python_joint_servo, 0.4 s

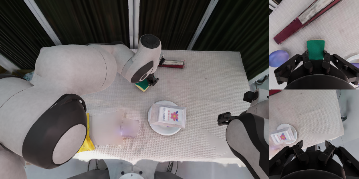R joints -9 -30 -19 -165 -13 136 -40, 299 -391 191, 0 0 -100, -35 -94 0, 85. L joints -15 41 -15 -104 17 142 -49, 558 -72 26, 0 0 -100, -59 -81 0, 51. Camera 193 -32 831, 36 2 -93, 3 -100 -1
right.servo_j([-0.149, -0.527, -0.331, -2.884, -0.233, 2.366, -0.701])
right.gripper.move(0.085)
left.servo_j([-0.266, 0.710, -0.266, -1.816, 0.288, 2.484, -0.864])
left.gripper.move(0.051)

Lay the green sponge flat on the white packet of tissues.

left.servo_j([-0.264, 0.714, -0.266, -1.814, 0.290, 2.486, -0.863])
left.gripper.move(0.009)
